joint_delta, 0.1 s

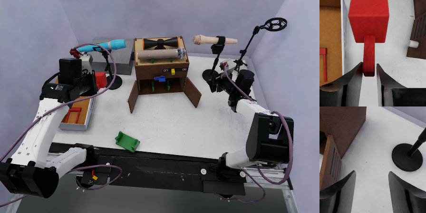R joints -5 83 42 24 -33 -16, 420 -256 179, 84 48 -24, 52 -85 10, 46. L joints -3 54 58 -44 -3 -7, 271 294 233, 77 1 -64, 7 -100 6, 16. Camera -188 -13 849, 53 2 -85, 7 -100 2

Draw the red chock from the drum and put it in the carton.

R500500500500500500501 L600549530493573570484
